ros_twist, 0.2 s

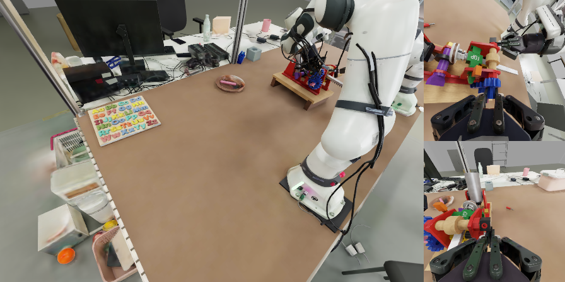R 294 -165 189, 79 -9 -61, -11 -99 -1, 9. L 337 15 212, -54 -46 -71, -82 9 57, 20. Camera 4 1086 669, 47 -45 -76, -62 -78 7

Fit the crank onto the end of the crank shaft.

right_twist: {linear: {x: -0.001, y: -0.009, z: 0.000}, angular: {x: 0.06, y: -0.01, z: 0.02}}
right_gripper: {position: 0.000}
left_twist: {linear: {x: 0.000, y: 0.008, z: 0.000}, angular: {x: 0.00, y: 0.00, z: 0.00}}
left_gripper: {position: 0.000}
